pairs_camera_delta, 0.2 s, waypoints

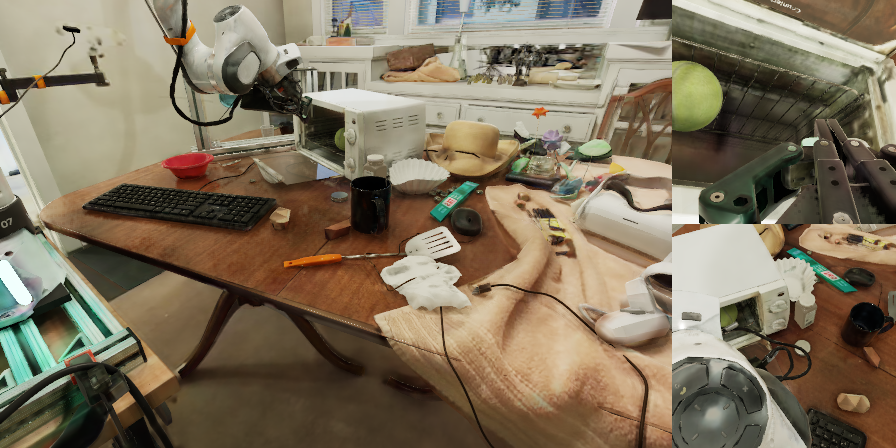R -90 -307 1012, 40 41 82, -81 -25 53, 0. Camera 353, -2 -88 -47

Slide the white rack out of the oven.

position x=+52 y=+43 z=+55 rotation rx=+2.3 ry=+1.0 rz=-1.2
